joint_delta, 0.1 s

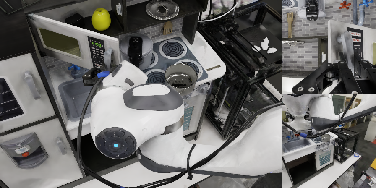R joints 26 -1 19 -104 -69 122 89, 591 356 805, 88 -24 -40, 27 96 1, 18. Camera 58 501 1399, 55 -25 -80, -41 -91 0

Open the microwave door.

R543564539582494354529482
